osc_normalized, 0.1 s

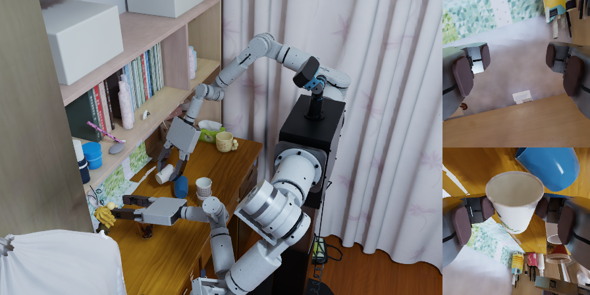R 677 -109 107, 25 40 -88, -91 40 -8, 65. L 697 252 202, 98 8 -15, -4 96 27, 101. Base. Camera -194 1272 1369, 32 -76 -56, -92 -39 0

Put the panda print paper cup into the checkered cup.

[-0.047, 0.015, 0.077, 0.003, -0.096, 0.250, -0.27, 0.000, 0.000, 0.000, 0.000, 0.000, 0.000, -0.98, 0.000, 0.000, 0.000]
